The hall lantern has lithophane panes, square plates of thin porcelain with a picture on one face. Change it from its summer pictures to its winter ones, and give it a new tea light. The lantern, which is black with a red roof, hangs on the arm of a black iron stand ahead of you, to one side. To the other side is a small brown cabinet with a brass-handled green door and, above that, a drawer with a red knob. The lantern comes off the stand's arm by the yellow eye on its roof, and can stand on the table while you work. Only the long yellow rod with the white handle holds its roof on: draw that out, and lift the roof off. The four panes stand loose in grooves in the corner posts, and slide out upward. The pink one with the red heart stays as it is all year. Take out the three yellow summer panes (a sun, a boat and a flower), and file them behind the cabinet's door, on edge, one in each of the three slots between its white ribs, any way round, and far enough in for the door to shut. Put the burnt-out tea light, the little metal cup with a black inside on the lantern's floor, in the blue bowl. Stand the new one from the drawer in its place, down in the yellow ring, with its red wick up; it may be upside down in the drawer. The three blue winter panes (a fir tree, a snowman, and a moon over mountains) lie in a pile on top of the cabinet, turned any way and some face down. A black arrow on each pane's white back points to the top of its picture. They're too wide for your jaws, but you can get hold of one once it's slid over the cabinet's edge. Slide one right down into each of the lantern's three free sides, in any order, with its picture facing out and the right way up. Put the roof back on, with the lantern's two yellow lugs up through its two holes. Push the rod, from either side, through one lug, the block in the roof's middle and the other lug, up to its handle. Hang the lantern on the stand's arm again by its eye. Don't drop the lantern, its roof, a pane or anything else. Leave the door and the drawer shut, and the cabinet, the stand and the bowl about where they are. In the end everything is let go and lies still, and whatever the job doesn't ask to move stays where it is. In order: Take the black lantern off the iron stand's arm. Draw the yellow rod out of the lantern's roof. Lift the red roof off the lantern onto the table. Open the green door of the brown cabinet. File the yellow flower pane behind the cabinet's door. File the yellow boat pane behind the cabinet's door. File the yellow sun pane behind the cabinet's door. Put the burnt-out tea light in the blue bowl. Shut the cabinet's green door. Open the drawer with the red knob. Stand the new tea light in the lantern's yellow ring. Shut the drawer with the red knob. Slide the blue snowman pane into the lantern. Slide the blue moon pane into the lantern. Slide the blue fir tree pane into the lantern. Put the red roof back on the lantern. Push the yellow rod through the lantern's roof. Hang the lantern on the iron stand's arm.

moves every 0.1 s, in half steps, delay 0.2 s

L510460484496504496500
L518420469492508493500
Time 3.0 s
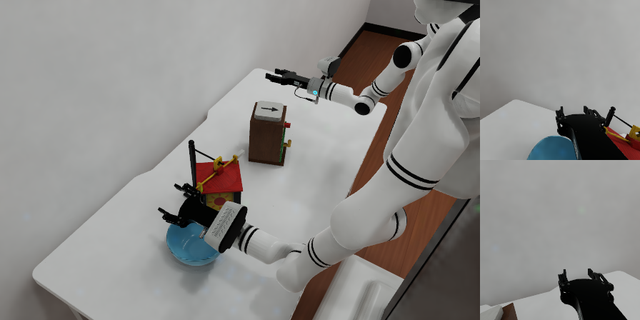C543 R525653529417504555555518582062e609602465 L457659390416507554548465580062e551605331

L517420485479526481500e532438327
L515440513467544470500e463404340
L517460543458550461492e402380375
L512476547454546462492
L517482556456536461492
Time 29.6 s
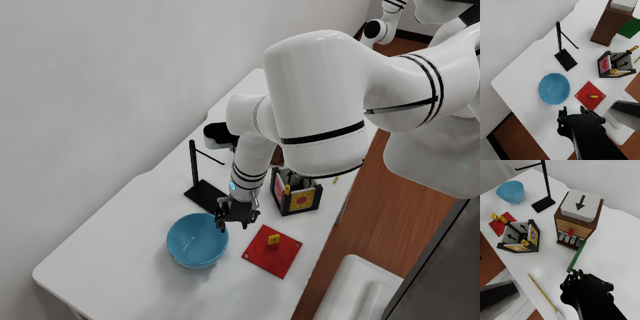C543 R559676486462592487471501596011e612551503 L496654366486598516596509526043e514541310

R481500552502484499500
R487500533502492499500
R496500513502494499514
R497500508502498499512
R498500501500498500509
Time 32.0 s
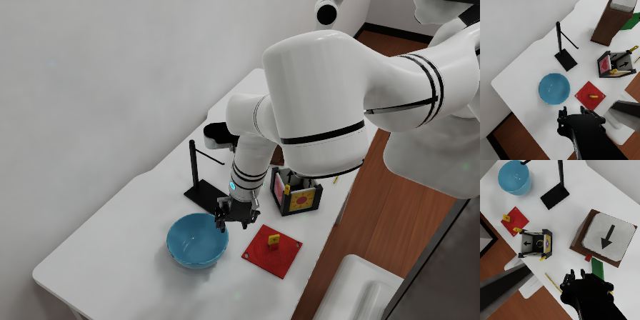C543 R546665462498600491472508596022e575536473 L496654366486598516596509526043e514541310

R442516384511500499500
R437516391509500500500
R462510436
R492506475
R505502502
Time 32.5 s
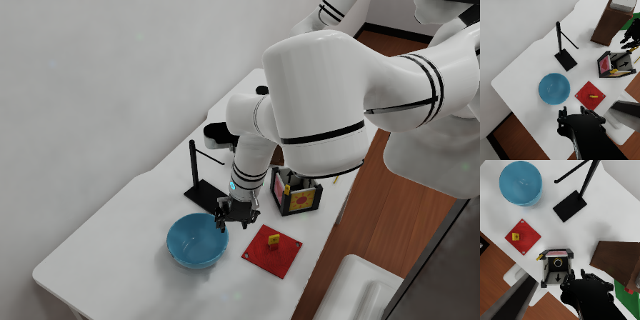C543 R532669435499600500474500597022e563540445 L496654366486598516596509526043e514541310

hold
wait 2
R501526502
R504554500499500498500
R509558500
R506548499
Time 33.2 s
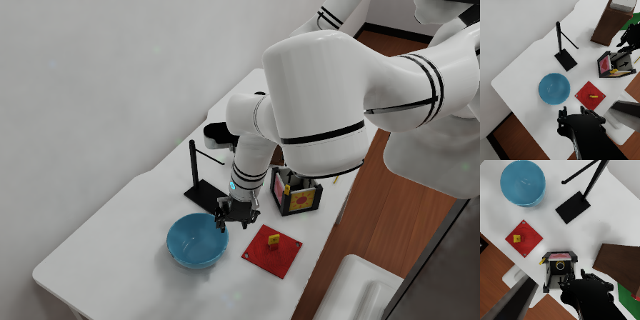C543 R532673436499600500474500597022e563545443 L496654367486598516596509526043e514541310

R500528500
R500516500
R499506503500498500478
R501502502501498502478
R503500501500500500488
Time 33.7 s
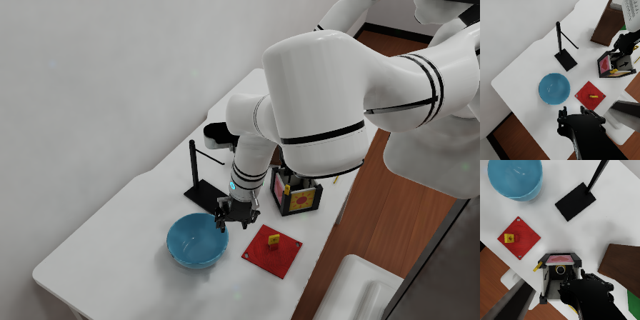C543 R532680436500600500474500597008e563553443 L496654367486598516596509526043e514541310

hold
hold
hold
hold
hold
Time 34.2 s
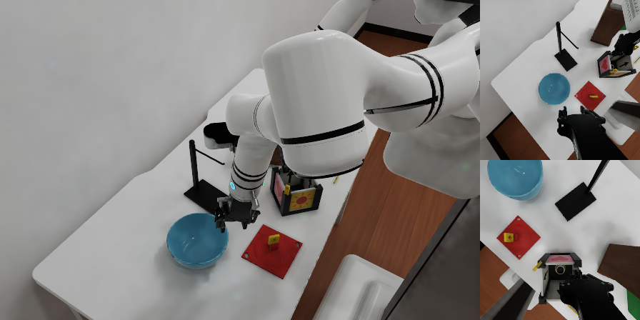C543 R532680436500600500474500597005e563550443 L496654367486598516596509526043e514541310

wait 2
R496482502
R492464502501500502496
R490436503
R491418500
R489410501
R492410502
R490402512496502509496
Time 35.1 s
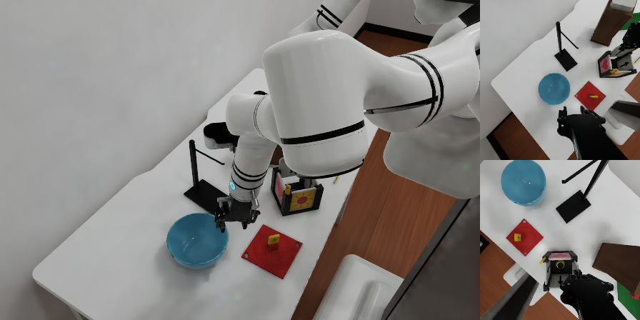C543 R532665436500600500474500596005e564538445 L496654367486598516596509526043e514541310

R489394519491504513496
R488434548479506533496
R490478570467508550496
R539532579467518550496
R562564565470522548496
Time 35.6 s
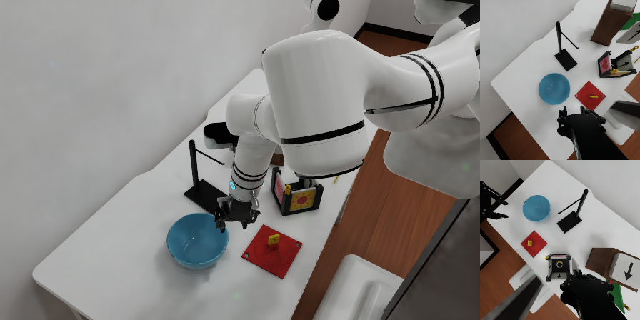C543 R531648443480597486473508596005e573526461 L496654367486598516596509526043e514541310

R586580551478524546496
R588580552487530549496
R581572547496534551496e613700565
R571564543504538552496e629706516
R541546538511542553496
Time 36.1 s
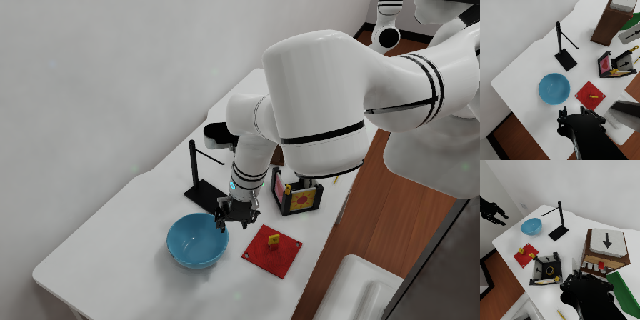C543 R548666461431571486490510599005e598559491 L496654367486598516596509526043e514541310

R526536538513544549496
R498532532512534552496
R485536528512524552496
R487520506508512530496
R494504492504504512496
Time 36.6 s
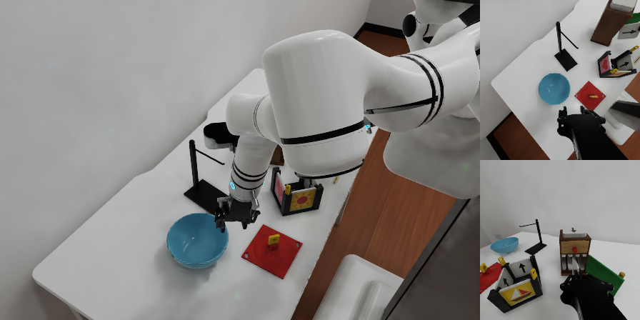C543 R550675472408537515516501599005e619592483 L496654367486598516596509526043e514541310

R496496491
R497496499
R496496497
R496496497
hold
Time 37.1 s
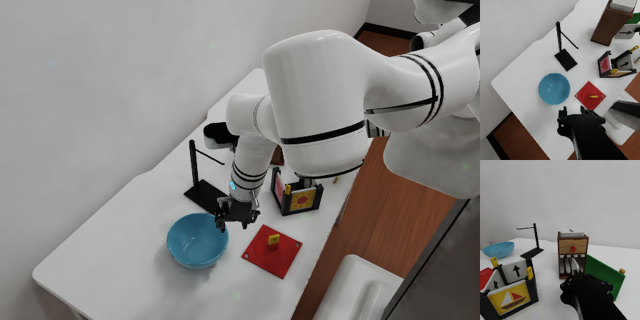C543 R550676471407533517518500598005e623600475 L496654367486598516596509526043e514541310

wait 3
R485502501
R470504504499498503496
R469510504
R476514501
R487522497
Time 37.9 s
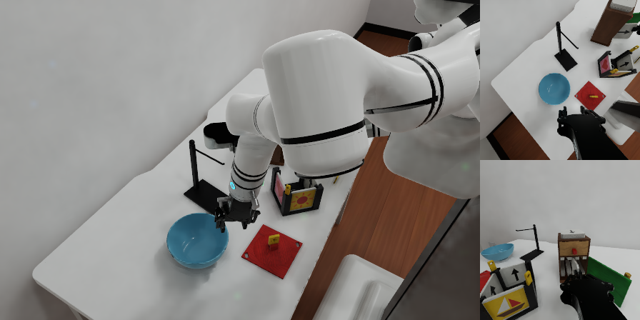C543 R545676472406531516517501599005e621601473 L496654367486598516596509526043e514541310

R496530497
R492530497
R486530498499500494496
R474526502498500492496
R466520504499500494496
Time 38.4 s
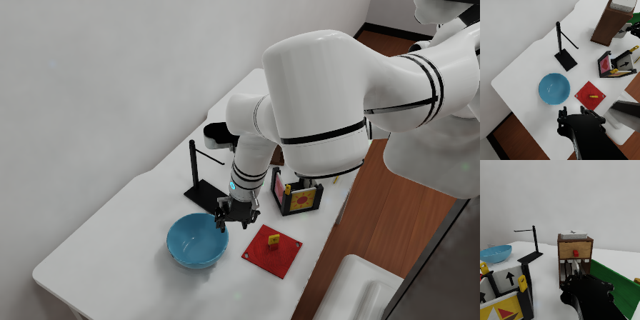C543 R540678473405528517517500598005e619603468 L496654367486598516596509526043e514541310

R460514504
R460512504
R461510506
R461508506
R478508504500500496514
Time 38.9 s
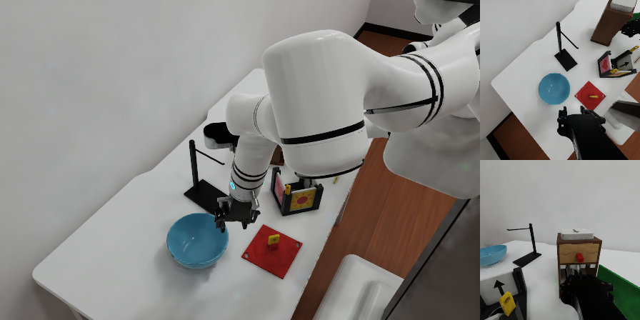C543 R530679474406530516517500598005e615603466 L496654367486598516596509526043e514541310

R492506502501500497512
R499502503500500500510
R501504502
R504504498
R504504498
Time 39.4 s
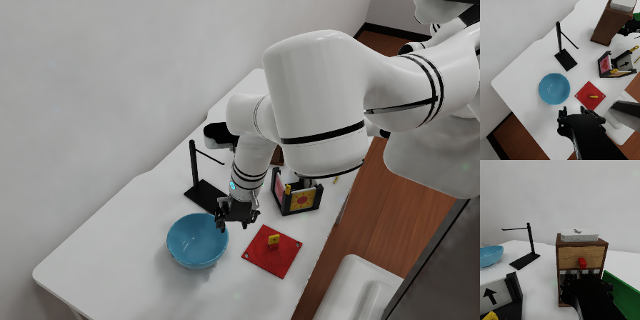C543 R527680475406530517517500598016e612603465 L496654367486598516596509526043e514541310

hold
hold
hold
hold
hold
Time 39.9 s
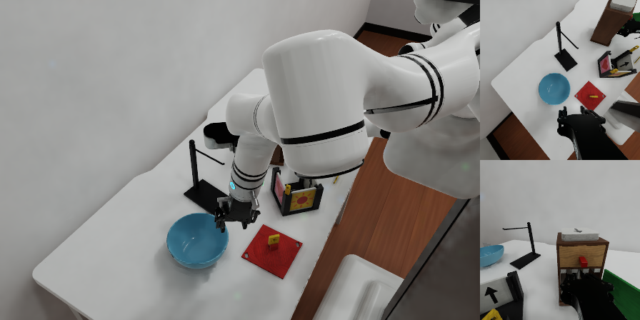C543 R527681475406531516517500598016e613603466 L496654367486598516596509526043e514541310

hold
R530494501
R558490500
R563490482487512487500
R551490459473522473500
R525482443457530463500
R513482445451536455500
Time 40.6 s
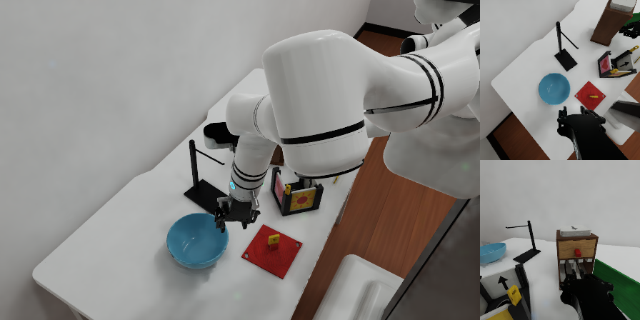C543 R539680469413545521528509596016e613596476 L496654367486598516596509526043e514541310

R514468448451534451500
R525458456453530450500
R531448460453528450500
R533442454454526449500
R527438433454524449500
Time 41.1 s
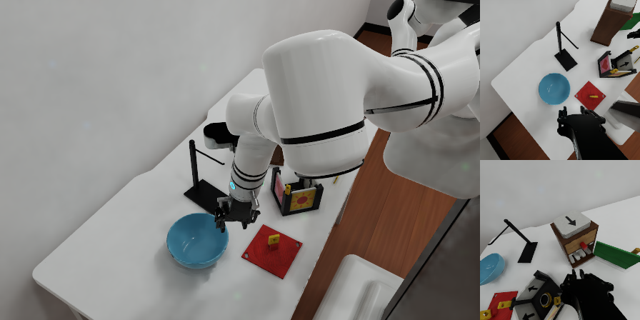C543 R547672456450586513563525574016e602578488 L496654367486598516596509526043e514541310

R522436415454524452500
R513462409453530450500
R505488417454536449500
R489522438460546446500
R479544450463550445500
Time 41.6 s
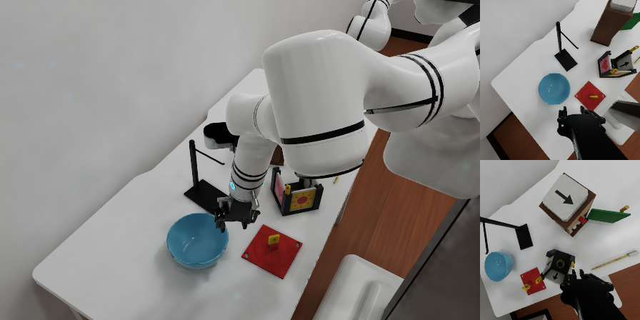C543 R551664436493598482589514544016e589564489 L496654367486598516596509526043e514541310

R486532471480532465500
R501510479492510488500
R504498489
hold
hold
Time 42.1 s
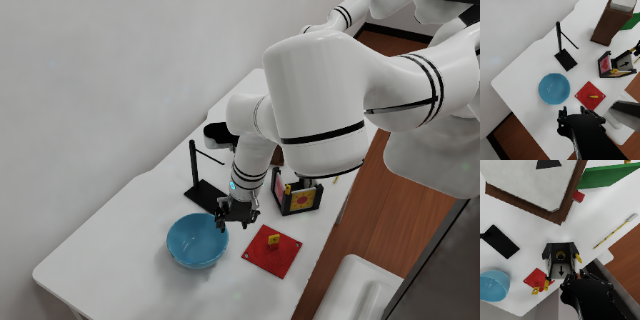C543 R550669431508595470597500526016e583569482 L496654367486598516596509526043e514541310

hold
R502526499
R506552499
R511556499
R505546497
R500528500
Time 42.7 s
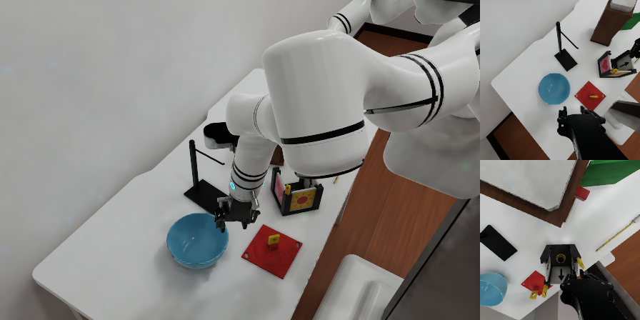C543 R550677432508595469596500526016e584572480 L496654367486598516596509526043e514541310

R500516500502500499500
R500506500502500499484
R501504497502500499484
R500502500500500500493
hold
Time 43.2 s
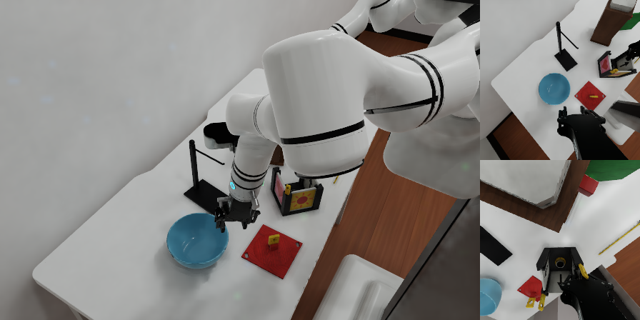C543 R550680432508595470597500526005e584575478 L496654367486598516596509526043e514541310

hold
hold
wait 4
R498484501
R496468504
R495440507501500502497
